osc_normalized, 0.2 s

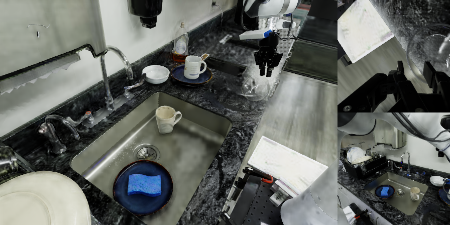R 317 -423 285, -32 20 -93, 76 -54 -37, 34. Camera 204 447 693, 43 -62 -65, -79 -61 5

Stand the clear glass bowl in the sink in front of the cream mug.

[0.000, -0.001, 0.002, 0.000, 0.003, -0.012, 0.21]
